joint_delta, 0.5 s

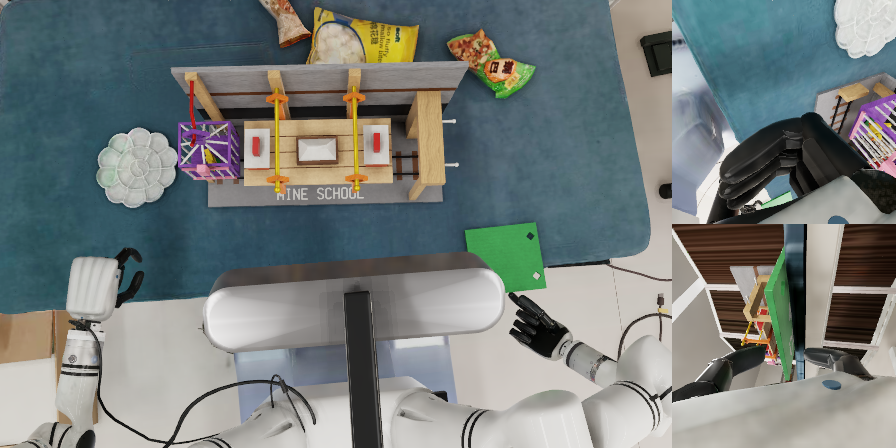R joints 9 -88 -39 -45 -103 71 175, 174 -375 -3, 84 50 21, 18 10 -98, 36, tips 1 97 122, -13 129 148, -18 70 92, -34 75 80, -51 77 69. L joints -3 -71 -2 -89 97 81 4, 299 355 142, 30 -51 -81, 91 -9 40, 17, tips -2 100 114, 16 118 144, 20 69 88, 37 74 78, 53 78 69. Camera 193 3 1127, 15 -1 -99, -10 -100 0

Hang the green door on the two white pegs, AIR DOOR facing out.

R561531516395524458461498t500499501 L500500500500500500500506t500500500i500500500
